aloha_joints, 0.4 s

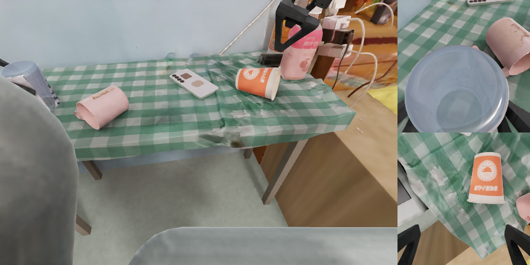R joints -108 49 -70 -103 48 70 -55, 470 -109 204, 24 14 -96, 89 -43 16, 89. L joints -58 90 -63 -72 70 -19 -76, 461 461 96, 51 -71 -49, -83 -56 -5, 71. Torso joints 280. Base. Camera 64 60 345, 69 1 -72, 0 -100 0
[-1.008, 1.576, -1.108, -1.249, 1.228, -0.337, -1.324, 0.79, -1.884, 0.852, -1.215, -1.803, 0.846, 1.223, -0.963, 0.99, 0.280, 0.000, 0.000, 0.000]

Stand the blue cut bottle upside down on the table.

[-0.981, 1.576, -1.117, -1.246, 1.250, -0.334, -1.324, 0.72, -1.884, 0.852, -1.215, -1.803, 0.846, 1.223, -0.963, 0.99, 0.280, 0.000, 0.000, 0.000]
